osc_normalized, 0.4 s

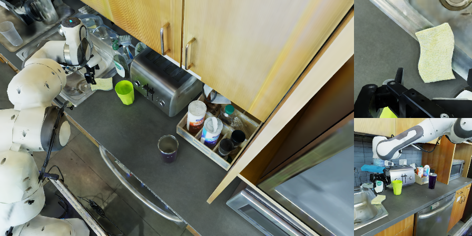R 556 447 228, 0 3 -100, 77 64 2, 87. Camera 276 -331 1181, 35 30 -89, 66 -75 1

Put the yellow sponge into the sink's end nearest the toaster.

[0.013, 0.044, -0.008, -0.006, 0.004, -0.020, -1.00]
